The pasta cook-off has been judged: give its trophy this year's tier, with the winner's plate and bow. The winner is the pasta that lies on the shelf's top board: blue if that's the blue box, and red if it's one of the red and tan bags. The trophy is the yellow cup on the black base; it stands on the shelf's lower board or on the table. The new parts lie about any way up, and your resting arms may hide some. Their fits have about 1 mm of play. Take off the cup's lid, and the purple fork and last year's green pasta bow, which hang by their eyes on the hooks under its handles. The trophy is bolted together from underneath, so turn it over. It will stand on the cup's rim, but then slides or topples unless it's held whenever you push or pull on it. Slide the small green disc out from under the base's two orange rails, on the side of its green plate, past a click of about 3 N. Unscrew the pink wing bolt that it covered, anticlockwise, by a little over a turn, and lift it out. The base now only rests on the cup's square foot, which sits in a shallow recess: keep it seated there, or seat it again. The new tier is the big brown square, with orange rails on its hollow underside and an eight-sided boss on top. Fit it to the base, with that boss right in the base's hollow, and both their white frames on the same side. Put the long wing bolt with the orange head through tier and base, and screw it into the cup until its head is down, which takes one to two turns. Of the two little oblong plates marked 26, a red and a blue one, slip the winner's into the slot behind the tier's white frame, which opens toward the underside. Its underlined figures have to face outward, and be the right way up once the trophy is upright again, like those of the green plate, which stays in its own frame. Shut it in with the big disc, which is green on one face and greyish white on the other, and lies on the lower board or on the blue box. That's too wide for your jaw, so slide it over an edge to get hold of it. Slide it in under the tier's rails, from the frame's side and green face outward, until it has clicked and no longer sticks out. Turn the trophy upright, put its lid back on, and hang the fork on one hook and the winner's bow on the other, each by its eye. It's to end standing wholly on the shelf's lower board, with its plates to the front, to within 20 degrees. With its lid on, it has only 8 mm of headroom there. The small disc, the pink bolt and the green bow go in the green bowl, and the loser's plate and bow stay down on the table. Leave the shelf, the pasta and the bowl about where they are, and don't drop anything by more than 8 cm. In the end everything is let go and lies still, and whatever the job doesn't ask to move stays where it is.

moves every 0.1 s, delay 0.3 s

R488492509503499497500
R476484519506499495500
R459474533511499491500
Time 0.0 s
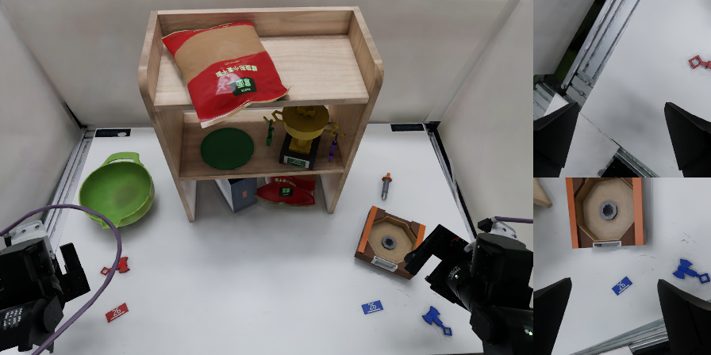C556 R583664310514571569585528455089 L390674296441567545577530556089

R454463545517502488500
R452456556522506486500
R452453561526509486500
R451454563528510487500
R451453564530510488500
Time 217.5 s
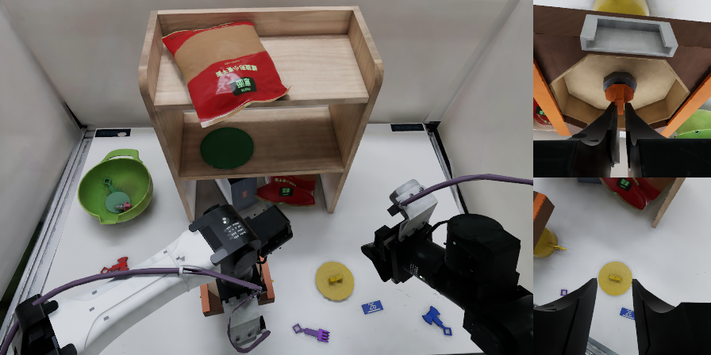C556 R547641313454551573584499554036 L485670307499600503405500469007

L503503496
L503503497
L503503497
L503503497
L502503497
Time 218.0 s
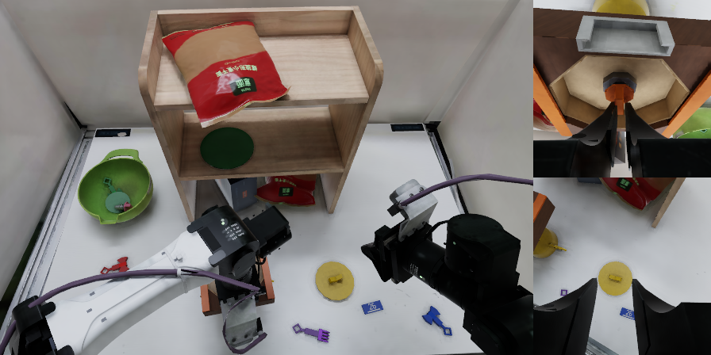C556 R547641313454551573584499554036 L485671307500600503404501472008

L502503497
L502503497
L502503497
L502503497
L501503498
L501503498
L501502498
L501502498
L501502498
L501502498
L501502498
L501502498
L501502498499500500540
L501502498499500500540
L500502499499500501540
L496497505503500503510
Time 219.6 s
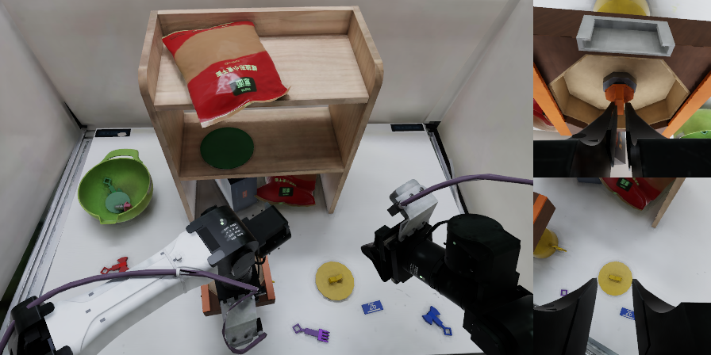C556 R547641313454551573584499554036 L486671306501600502404502472011

L494495508505500504506
L494494508505500504500
L494494508505500503500
L495494507505500503500
L497495505504500502500
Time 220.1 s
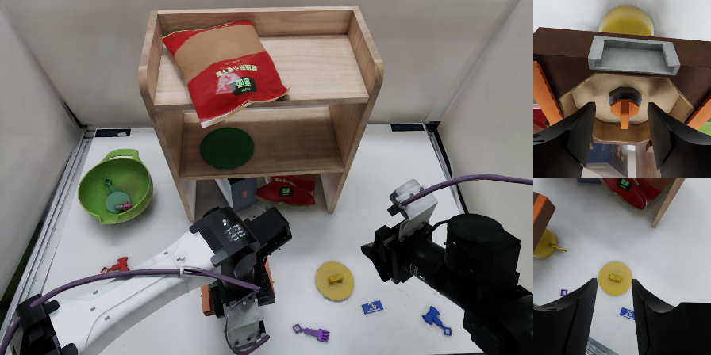C556 R547641313454551573584499554036 L487673305504600498404503472053

L499495503
L499497501
hold
hold
L501498499499487499500
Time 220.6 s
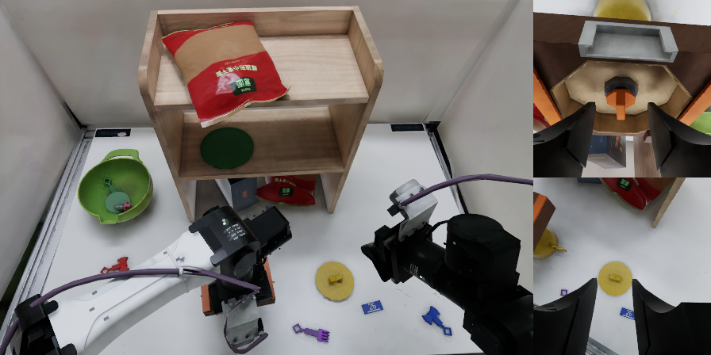C556 R547641313454551573584499554036 L486671307501600502404501472053

L501497499499474499500
L501497500499450498500
L500500500498430498500
L499503498497416498500
L498503497497409498500
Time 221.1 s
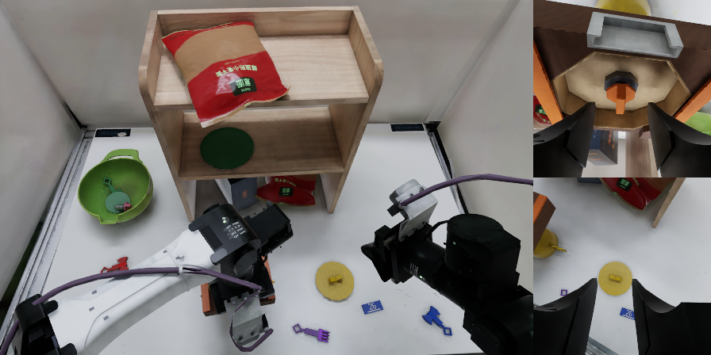C556 R547641313454551573584499554036 L486670308501600503410502456053

L497503496497405498500
L496502496497403498500
L495502497497401498500
L497502496497401498500
L499501496498401497500
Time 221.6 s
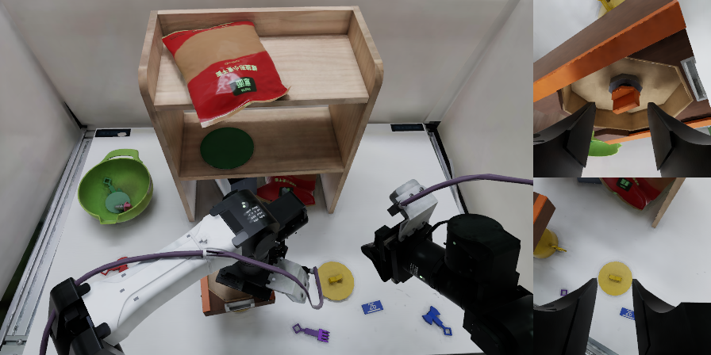C556 R547641313454551573584499554036 L486670308501600502486502401053

L501501496498402497500
L503501497499402497500
L504501497499402497500
L503501496499415497500
L503499497500428497500
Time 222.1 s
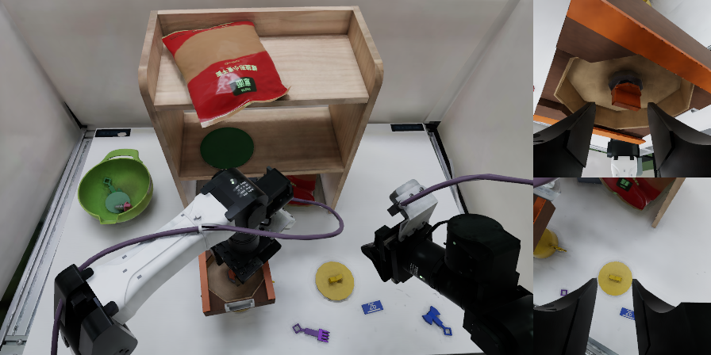C556 R547641313454551573584499554036 L484670308500600501577501436053

L504497499501451497500
L504497501502470497500
L503500501501483497500
L501501501501491498500
L500501501501494497500
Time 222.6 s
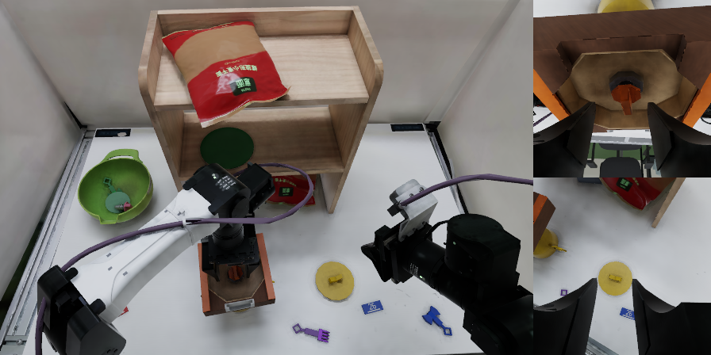C556 R547641313454551573584499554036 L484670306499600500598502520053

L500500501501496497500
L500499501501497497460
L501498502501499498460
L501499501501500499460
L501501500500500500484
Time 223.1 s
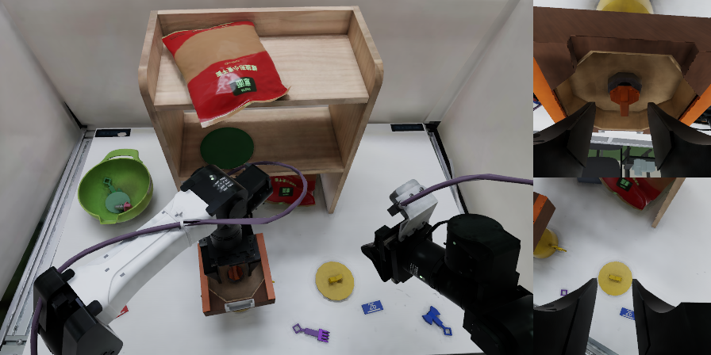C556 R547641313454551573584499554036 L484671306500600500596501527044

L500501500500501500490
L498501499500501501493
L498501499499501501493
L498501499499501501493
L499501499
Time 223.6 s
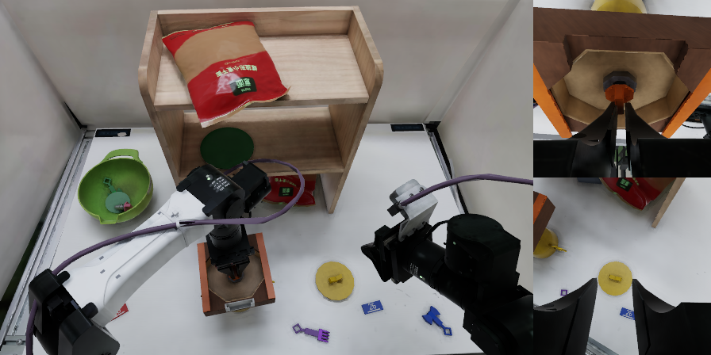C556 R547641313454551573584499554036 L485670306502600501596498528008

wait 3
L499502500
L499504500
L500504500500510501493
L500504500500520501493
L500504500500539501493
L501504501501554502493
L502504502501566503493
L502504502502572503493
L502504503502574503493
L502504503502575503493
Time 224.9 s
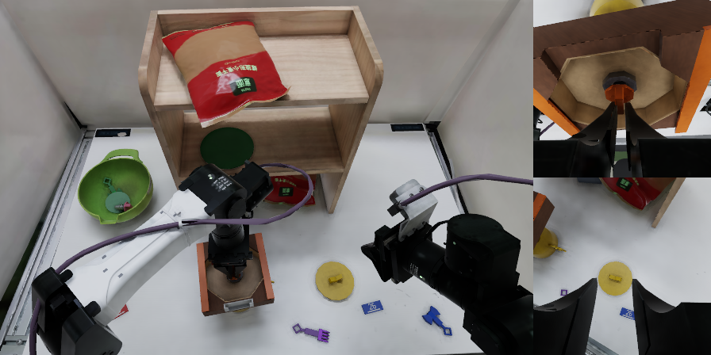C556 R547641313454551573584499554036 L485670306503600501599497489008

L503505503502576503493
L503505503501577503493
L504505503501577502493
L504505503501576502493
L503505502501576502493
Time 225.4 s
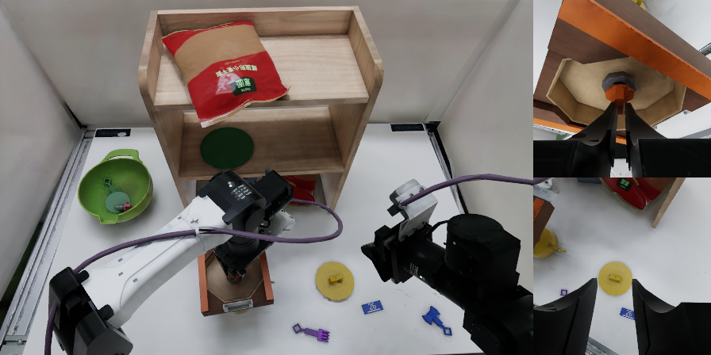C556 R547641313454551573584499554036 L485671306502600502557500418008

L503505501501576502493
L503505501501576502493
L504505501501576502493
L504505501501576501493
L504505500501576501493
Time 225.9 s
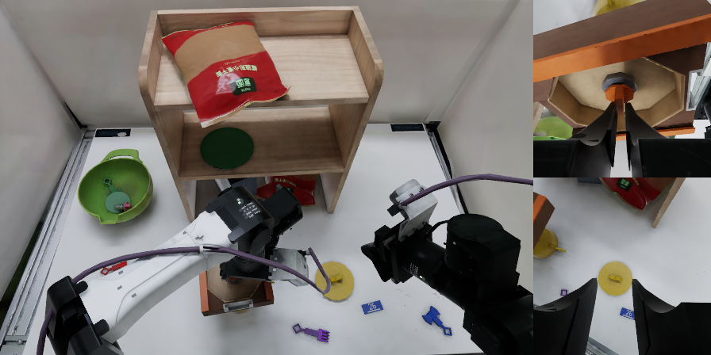C556 R547641313454551573584499554036 L485671306501600501474502404008

L504504500501567502493
L505504499501557502493
L505504499500539502493
L505504498500524501493
L504504498500513500493
